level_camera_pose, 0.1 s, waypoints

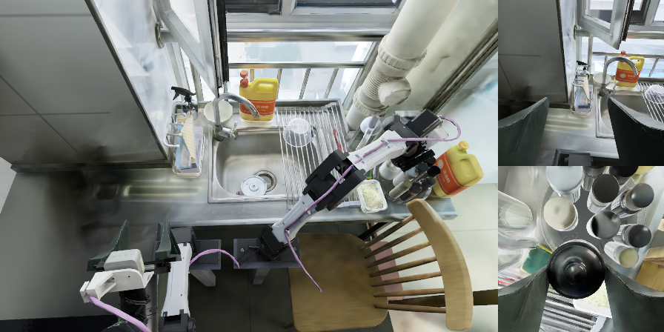R 530 798 468, 61 76 24, 38 -1 -93, 62. L -182 502 150, -12 -18 98, 99 0 12, 70. Camera 962, 2 88 48, 100 -2 0
R632700367561576524538499407062 L454626288488482598599500512070

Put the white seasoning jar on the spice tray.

R632705367564572527539500408022 L454625287488483598599501513071
